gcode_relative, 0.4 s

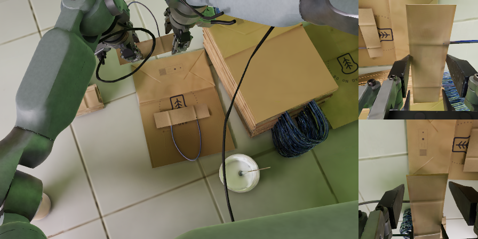R 579 -3 215, 4 21 -98, -99 -12 -7, 56. L 569 77 218, 12 -25 -96, 99 12 9, 44. Camera 109 51 1201, 26 -4 -96, -16 -99 0

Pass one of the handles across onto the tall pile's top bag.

T1 G91 G1 X-0.7 Y-0.2 Z-0.1 A0.1 B0.0 C0.0 S34.1
T2 G91 G1 X0.0 Y-0.4 Z0.1 A0.0 B0.0 C0.0 S35.9
